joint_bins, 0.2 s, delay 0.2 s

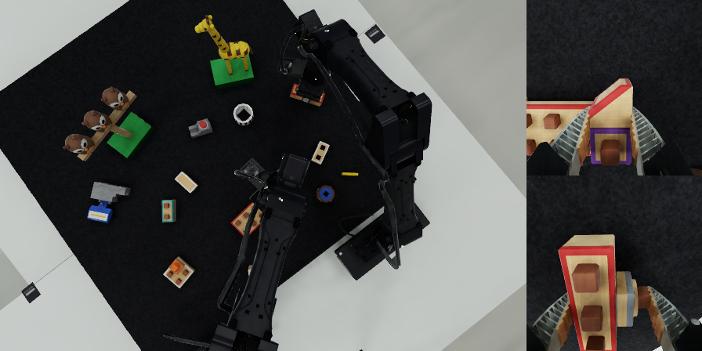R joints -7 140 119 -70 -1 -44, 461 -330 42, -4 4 -100, 59 -81 -5, 59. L joints -52 123 99 -59 -14 -62, 295 -62 80, 25 5 -97, 17 -99 -1, 31. Camera 294 -49 833, 5 -3 -100, -57 -82 0

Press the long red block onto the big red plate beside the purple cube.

128 128 128 128 128 128 104 128 128 128 128 128 128 27
